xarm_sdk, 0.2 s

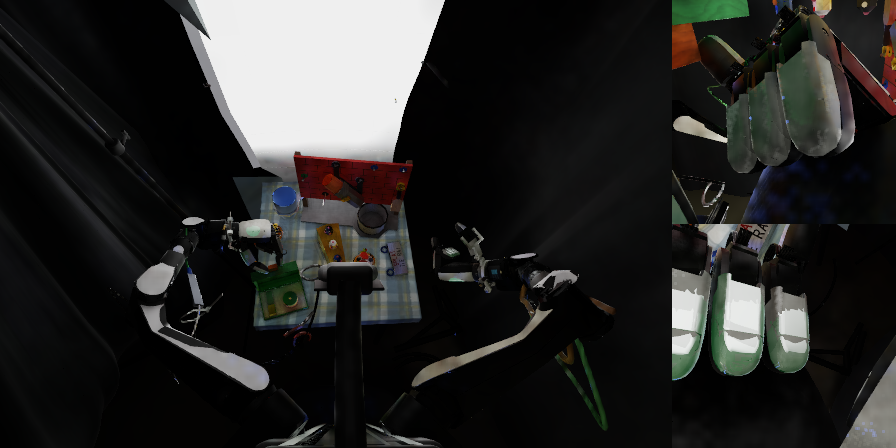R 419 -291 168, 92 -5 -39, 24 -72 65, 59, tips 47 120 71, 59 42 84, 27 85 -5, 45 78 -12, 57 81 -32. L 341 203 117, -82 -52 -24, 52 -85 7, 26, tips 37 -99 72, 40 -50 79, 18 -76 6, 34 -76 -8, 48 -75 -21. Camera -30 3 1076, 47 2 -88, 1 -100 -1
right.set_servo_cartesian([418.9, -291.1, 168.3, 120.9, -40.6, 65.7])
right.set_gripper_position(526)
right.move_thumb(47.5, 120.4, 70.8)
right.move_index(58.8, 41.6, 84.0)
right.move_middle(27.1, 84.9, -4.5)
right.move_ring(45.1, 78.2, -12.1)
right.move_little(56.7, 80.5, -31.7)
left.set_servo_cartesian([340.7, 203.2, 117.0, 164.6, 75.3, 16.3])
left.set_gripper_position(232)
left.move_thumb(37.3, -98.7, 72.2)
left.move_index(40.1, -50.0, 78.9)
left.move_middle(18.4, -76.1, 5.5)
left.move_ring(33.6, -75.6, -7.9)
left.move_little(48.5, -75.3, -21.1)

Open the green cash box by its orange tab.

right.set_servo_cartesian([418.9, -291.1, 168.2, 120.9, -40.6, 65.7])
right.set_gripper_position(561)
right.move_thumb(47.6, 119.6, 70.7)
right.move_index(58.9, 41.9, 83.9)
left.set_servo_cartesian([349.2, 204.6, 109.1, 164.9, 79.2, 16.2])
left.set_gripper_position(158)
left.move_thumb(37.2, -98.8, 72.3)
left.move_index(40.1, -50.1, 78.9)
